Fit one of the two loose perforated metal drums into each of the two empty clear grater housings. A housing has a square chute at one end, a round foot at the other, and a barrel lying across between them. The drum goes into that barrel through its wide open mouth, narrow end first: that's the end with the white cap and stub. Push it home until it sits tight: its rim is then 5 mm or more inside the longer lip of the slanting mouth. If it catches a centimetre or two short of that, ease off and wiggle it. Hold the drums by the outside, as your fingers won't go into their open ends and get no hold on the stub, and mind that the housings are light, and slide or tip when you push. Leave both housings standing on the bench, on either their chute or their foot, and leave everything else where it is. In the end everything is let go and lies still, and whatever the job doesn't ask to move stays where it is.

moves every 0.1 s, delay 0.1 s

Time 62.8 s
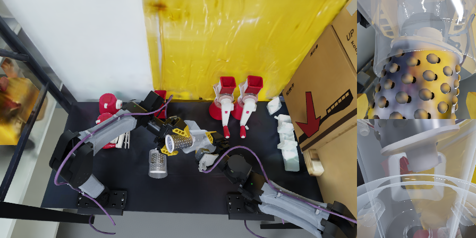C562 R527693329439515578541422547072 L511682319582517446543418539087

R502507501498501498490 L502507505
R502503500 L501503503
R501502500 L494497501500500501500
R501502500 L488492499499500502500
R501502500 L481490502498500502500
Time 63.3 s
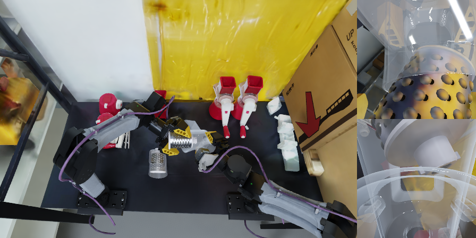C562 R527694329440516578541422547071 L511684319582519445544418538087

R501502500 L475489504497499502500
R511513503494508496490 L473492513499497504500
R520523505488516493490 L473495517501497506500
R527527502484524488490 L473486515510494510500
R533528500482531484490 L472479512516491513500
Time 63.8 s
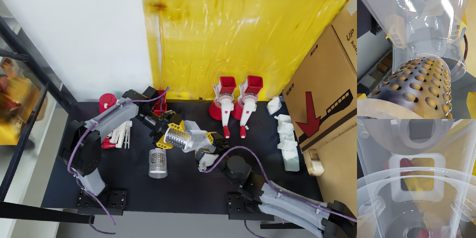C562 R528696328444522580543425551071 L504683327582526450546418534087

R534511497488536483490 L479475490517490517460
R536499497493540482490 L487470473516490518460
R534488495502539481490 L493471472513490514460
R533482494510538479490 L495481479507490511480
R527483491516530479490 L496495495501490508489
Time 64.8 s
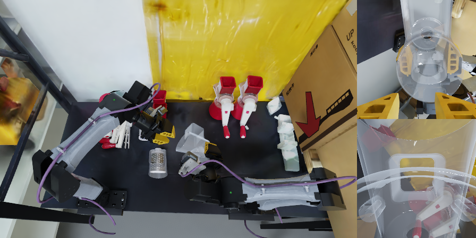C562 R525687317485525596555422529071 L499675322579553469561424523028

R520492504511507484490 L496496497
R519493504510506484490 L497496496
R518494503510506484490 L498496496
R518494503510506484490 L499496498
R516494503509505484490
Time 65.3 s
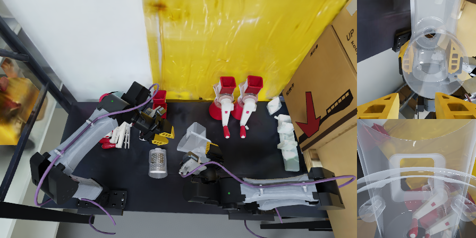C562 R526686318488522597555420525071 L499674321579553470560424524028

R515495503507504486490
R513496502506503488490
R510498502504502490490
R507500501503501492490
R505501501501500494490
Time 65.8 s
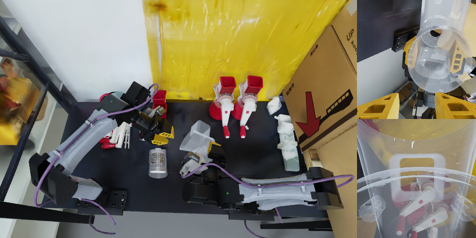C562 R529684318493517598548414518071 L499674321579553470560424524028

R503502500500500496490
R502503500
R501502500
hold
hold
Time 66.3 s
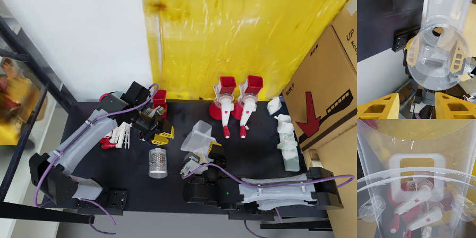C562 R530684318494517598544412518071 L499674321579553470560424524028

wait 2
L493511509506498507500
L485521517511495515500
R494500499498498506490 L476534526519492525500
R489499497497496510490 L468542533524490531500
R480495492494490519490 L462546537528488536500
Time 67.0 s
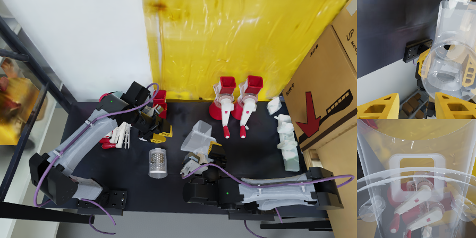C562 R530684318493516598546413517071 L495681327570569484571432518028

R473493486492484527490 L459547539531488538500
R471488480491476534490 L458545543535487539540
R469484476492471538490 L459541547537487538540
R472482474495467538490 L460539549538486538526
R473480472498464537490 L461538551537486537506
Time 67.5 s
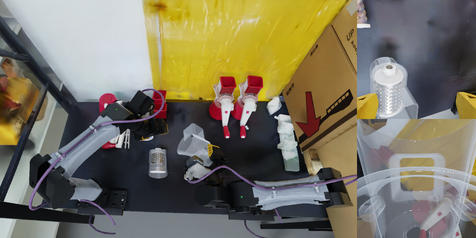C562 R524682313467516593568436535071 L481700339533592520593465510070

R478487474501467530490 L462539541532488535500
R481492475504469524490 L463541532527490534500
R483495480504475517490 L469534523519492527500
R485495483504480513490 L475525517514494521500
R487488486503484511490 L484509515510495513500
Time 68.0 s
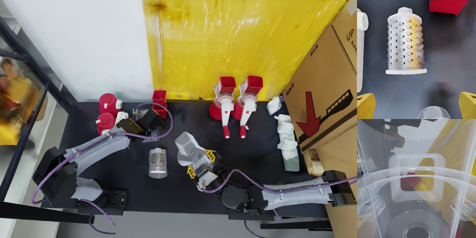C562 R521686308443506582568448551071 L470717346497589545599497512073

R489486489502488510490 L490502512508497509500
R491487490502489509490 L494501508505498507500
R492488491501490508490 L494502505504499506500
R493490492501491507490 L495503504503499505500
R493490492501491507490 L494503504502499505500
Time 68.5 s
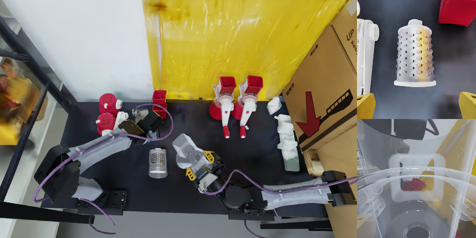C562 R520684307439504580568450554071 L469716348494586550599499514073

R493491492501492506490 L495504502501499505500
R494492494501493505490 L496503501501499504500
R495493495500495504490 L497501500
R497495497500497503490 L498500500
R499498499
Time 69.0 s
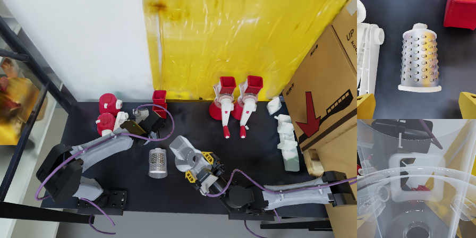C562 R518682305434500575566453558071 L467717349489585551599503515073

hold
hold
hold
R501502501
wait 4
L503507504499501498500
L505514508499502497500
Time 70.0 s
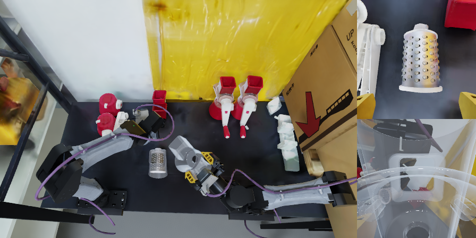C562 R518682305433499575566453559071 L467717349489585551599503515073

L505524512498503497500
L505531515497504497500
L504532517497503496500
L506531518498503496500
L506528515498503496500
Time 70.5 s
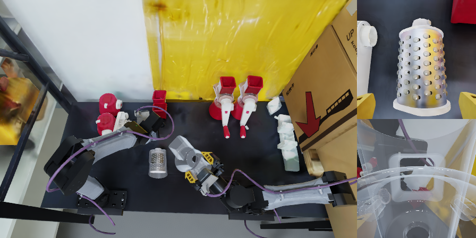C562 R518682305433499575566453559071 L466729353489587549599505514073

L504526512498503497500
L504519508498503497500
L504513506498503497500
L505507505499502497500
L504505503498502497500
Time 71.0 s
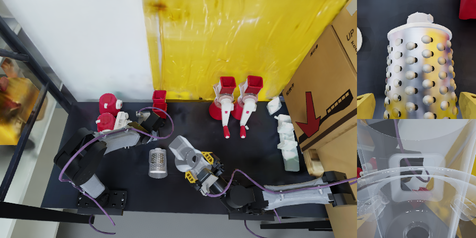C562 R518682305433499575566453559071 L467735356489587548599505513073

L503504502498502497500
L503504501498502498500
L503504501498501498500
L503504500498501498500
L502503500498501498460
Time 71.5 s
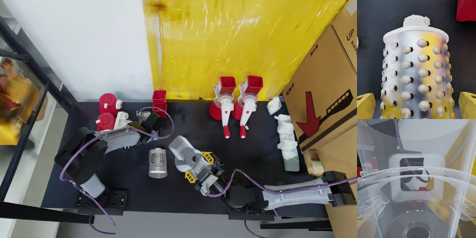C562 R518682305433499575566453559071 L467736356490587548599504512073

L502501501499501498460
L501500501499501499460
L501500500499500499460
L501500499499500500460
hold
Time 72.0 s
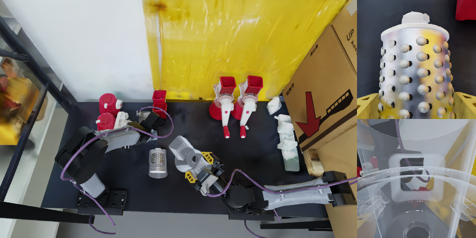C562 R518682305433500575566453559071 L467736356492588547599503511061

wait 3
L497493492496500502490
L493487485493500504490
L496472478491500501490
L499459473490501498490
L503441470489498490490
L506429470488495483490
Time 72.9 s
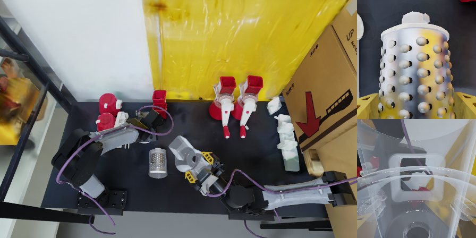C562 R518682305433500575566453559071 L467729350493593536599504509061

L509423463484492475490
L510421455480490471490
L512420448477489469490
L516419443475490467490
L521418440473491466490
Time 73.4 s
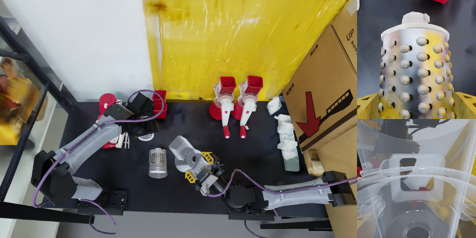C562 R518682305433500575566453559071 L474698340525595520594471521061

L522417438472492466490
L527418435471495467490
L531420432470498468490
L534426432468501471490
L537431434467504473490
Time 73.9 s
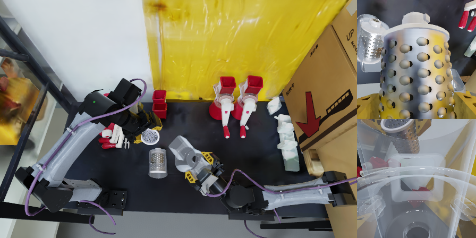C562 R518682305433500575566453559071 L485668323559581495575447540061

L538440434465508477490
L539448437464510480490
L536461441466513486490
L532467443469514490490
L523475456476512493490
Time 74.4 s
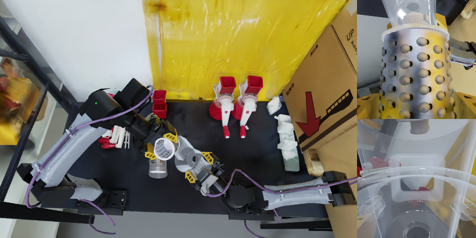C562 R518682305433500575566453559071 L500653302570559460570450550061

L515481467482509495490
L507485480488505496490
L503486487493503496490
L501486489496502496490
L501487490497502496490
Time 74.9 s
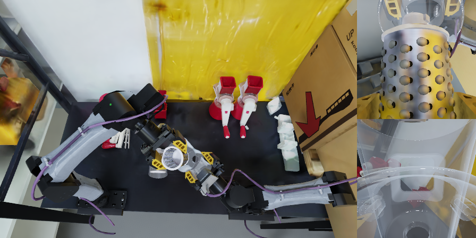C562 R518682305433500575566453559071 L504651296568552449573457553061

L500488491498502496490
L500488491498502496490
L500490493499502496490
L499492495499501497490
L499495497
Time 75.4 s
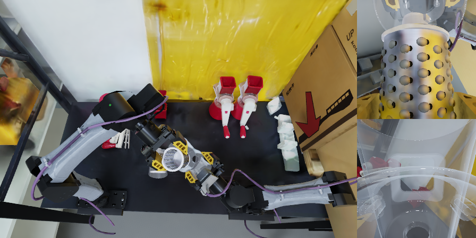C562 R518682305433500575566453559071 L504649294568549446573457553061

L499496498
L499497499
L499497499
L499497499
L499498499
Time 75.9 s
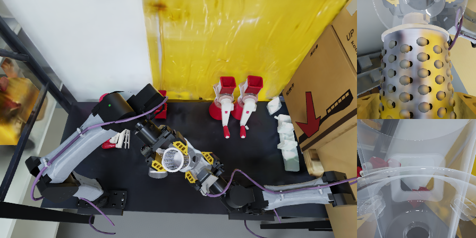C562 R518682305433500575566453559071 L504648293569548446573456553061

hold
hold
hold
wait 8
L503503503502501498490
L506505506503501495490
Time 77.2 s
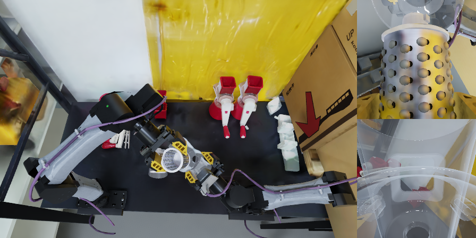C562 R518682305433500575566453559071 L504647293569548446572455552061

L507513508503501494490
L507521508502501495490
L508524508502501495490
L510523507503502495490
L509523506502502496490
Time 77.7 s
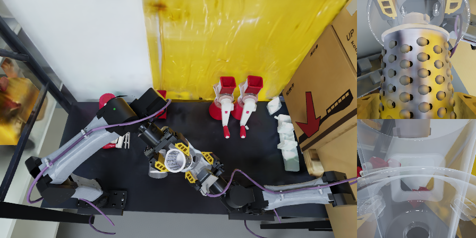C562 R518682305433500575566453559071 L507656295570547446571453552061

L508523505501502498490
L505519504
L503515503499501499490
R499497500 L502512502
R499495500 L502510503
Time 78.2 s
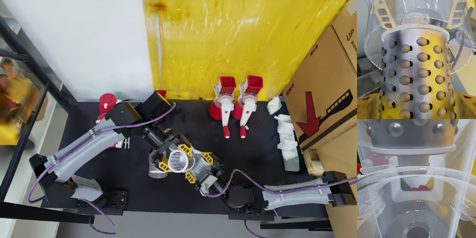C562 R518684305433501575565451558071 L509661296570546445571453552061

R499493500500500503490 L501508502
R499493500500500503490 L500507502
R499495500 L500507501
R499496500 L499507501
R499496500 L499506501
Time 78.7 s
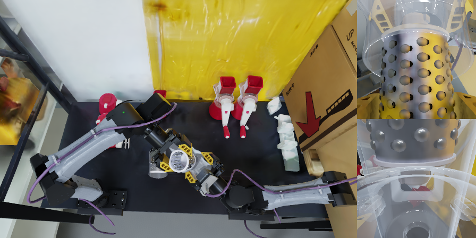C562 R518683305433500575565452558071 L509662297571545446571451551061

R500496500 L498505500
R500496500 L498504499
R500496500 L498503499
R500496500 L498502499
R500497500 L499502499
